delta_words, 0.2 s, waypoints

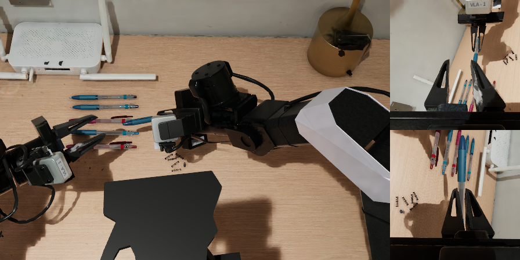R -39 742 392, -70 63 33, -15 -59 79, 8. L -148 661 327, 83 9 55, 34 71 -62, 30. Camera 851, 2 90 44, 100 -3 0

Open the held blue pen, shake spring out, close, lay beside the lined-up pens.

R left 23 down 11 near 10 tipnear 3 tipright 1 close 8 L left 19 up 7 near 5 tipnear 3 ccw 2 tipright 2 open 1
